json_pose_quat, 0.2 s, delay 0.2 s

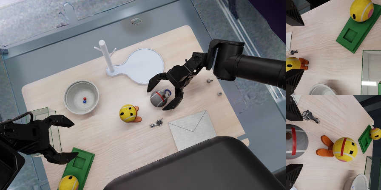R 309 -115 34, -23 72 -66, 96 27 -4, 92. L 263 201 181, -19 -46 -87, 98 -13 -15, 92. Camera 146 8 904, 23 -10 -97, -38 -92 0
{"right": {"position": [0.309, -0.115, 0.034], "rotation": [0.341, -0.555, -0.721, -0.235], "gripper": 0.092}, "left": {"position": [0.263, 0.201, 0.181], "rotation": [0.107, 0.713, 0.652, -0.234], "gripper": 0.092}}

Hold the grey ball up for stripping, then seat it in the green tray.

{"right": {"position": [0.315, -0.134, 0.049], "rotation": [0.342, -0.556, -0.721, -0.234]}, "left": {"rotation": [0.107, 0.713, 0.653, -0.234]}}
